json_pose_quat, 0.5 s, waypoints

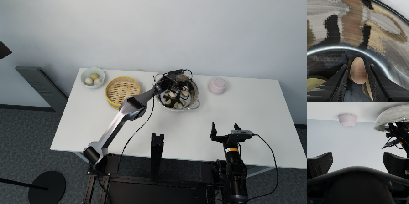R 186 -297 187, 97 1 -25, -3 100 -4, 99. L 515 -94 25, 47 -37 -80, -1 -91 41, 30. Camera -188 26 981, 52 3 -86, 8 -100 1
{"right": {"position": [0.186, -0.297, 0.187], "rotation": [0.611, -0.024, 0.791, -0.009], "gripper": 0.099}, "left": {"position": [0.515, -0.094, 0.025], "rotation": [0.205, 0.948, 0.046, 0.240], "gripper": 0.030}}

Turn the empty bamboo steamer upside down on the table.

{"right": {"rotation": [0.612, -0.024, 0.791, -0.010]}, "left": {"position": [0.493, -0.067, 0.107], "rotation": [0.194, 0.950, 0.026, 0.242], "gripper": 0.029}}
